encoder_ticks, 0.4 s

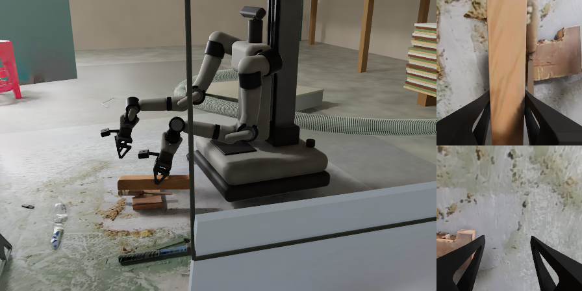R joints -17 -10 14 -72 -35 72 -23, 594 -246 143, 27 -8 -96, -3 -100 8, 68. L joints 11 -2 -19 -111 -22 83 -16, 484 68 125, 32 -12 -94, -29 -96 2, 43. Torso joints 22. Base. Camera 806 1718 882, -32 -88 -34, -94 34 0
1853,1931,2205,1224,1654,2870,1789,68,2174,2026,1835,785,1797,2988,1868,43,22,0,0,2048

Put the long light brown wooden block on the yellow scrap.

1874,1895,2206,1189,1654,2877,1811,67,2164,2104,1875,751,1822,2988,1813,0,22,0,0,2048
